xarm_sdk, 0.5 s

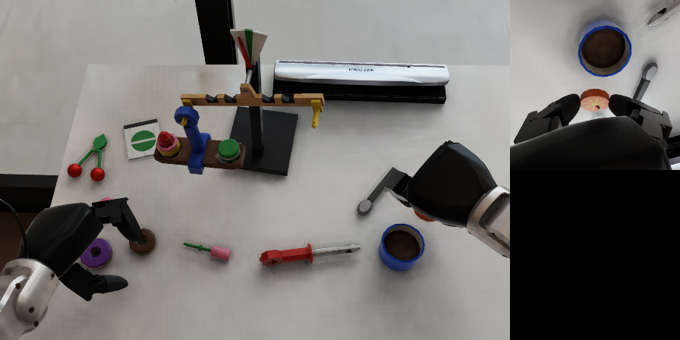R 320 -224 43, 24 -8 -97, 49 87 6, 32, tips -13 58 126, -14 99 124, -48 37 56. L 264 151 44, -7 -66 -74, 95 -26 15, 44, tips 25 58 123, 28 112 129, 51 42 48. Camera -3 -26 708, 50 2 -87, -2 -100 -4
right.set_servo_cartesian([320.1, -224.5, 43.0, 176.7, 14.3, 149.4])
right.set_gripper_position(287)
right.move_thumb(-13.5, 58.3, 125.8)
right.move_index(-14.5, 98.7, 123.6)
right.move_middle(-48.0, 36.6, 56.2)
left.set_servo_cartesian([263.7, 151.4, 44.1, 169.0, 40.7, 67.5])
left.set_gripper_position(393)
left.move_thumb(25.4, 58.4, 122.8)
left.move_index(27.8, 111.7, 128.7)
left.move_middle(50.8, 42.5, 47.6)

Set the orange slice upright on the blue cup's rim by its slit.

right.set_servo_cartesian([311.3, -221.5, 57.2, 176.8, -4.2, 134.1])
right.set_gripper_position(218)
right.move_thumb(-13.6, 57.6, 125.9)
right.move_index(-14.6, 99.2, 123.7)
left.set_servo_cartesian([241.7, 137.6, 68.0, 137.1, 53.3, 43.0])
left.set_gripper_position(458)
left.move_index(27.7, 111.1, 128.6)
left.move_middle(50.8, 42.5, 47.5)
